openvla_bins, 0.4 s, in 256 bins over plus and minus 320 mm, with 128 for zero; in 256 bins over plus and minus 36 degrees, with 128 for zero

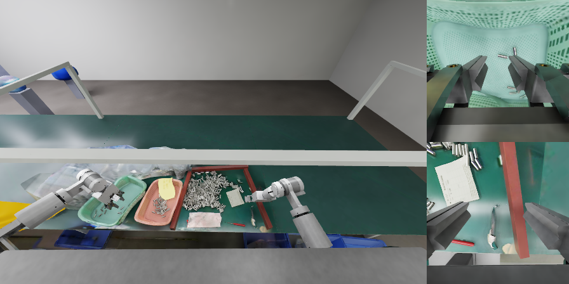R 253 352 874, 0 48 88, 100 -1 0, 74. L -577 371 888, -7 65 75, -36 69 -63, 33. Base. Camera 966, -1 -72 -70

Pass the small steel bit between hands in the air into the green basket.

128 128 128 128 128 128 255 131 122 123 144 95 112 120 128 128 128
